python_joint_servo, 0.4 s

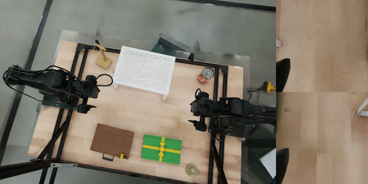R joints 2 54 59 -66 2 2, -2 -244 218, 1 47 -88, 100 -1 0, 79. L joints -1 55 57 -66 -1 0, -9 243 217, -1 -46 -89, -100 2 0, 79. Camera -198 -5 1147, 27 4 -96, 16 -99 0
right.servo_j([0.039, 0.942, 1.024, -1.155, 0.030, 0.038])
right.gripper.move(0.079)
left.servo_j([-0.019, 0.957, 1.002, -1.153, -0.010, -0.007])
left.gripper.move(0.079)

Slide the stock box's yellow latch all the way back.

left.servo_j([0.006, 0.950, 1.006, -1.160, -0.002, 0.015])
